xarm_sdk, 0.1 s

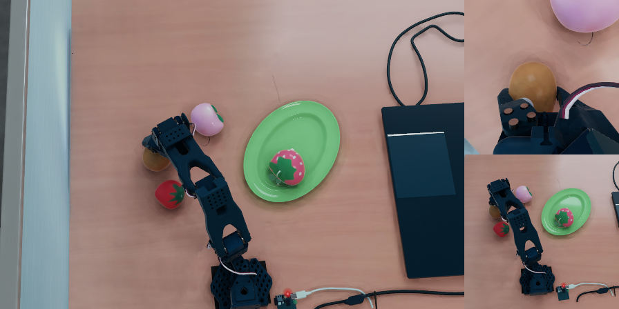R 244 114 23, 9 6 -99, -53 -84 -10, 54. Camera -338 55 1372, 39 -5 -92, -12 -99 0
arm.set_servo_cartesian([243.8, 113.9, 23.0, -174.5, -2.6, -32.6])
arm.set_gripper_position(403)

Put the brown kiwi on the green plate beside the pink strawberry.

arm.set_servo_cartesian([243.7, 114.4, 22.9, -174.6, -2.6, -32.6])
arm.set_gripper_position(92)
